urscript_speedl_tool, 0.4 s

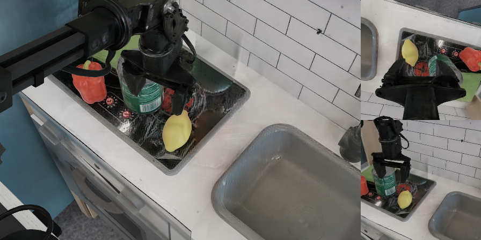R -28 477 335, -1 100 1, -89 -1 46, 51. Camera 578, 0 85 52, 100 0 0

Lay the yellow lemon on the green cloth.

speedl(in_tool([-0.016, -0.026, 0.034, 0.00, -0.06, -0.18]), a=5)
rq_move(0)
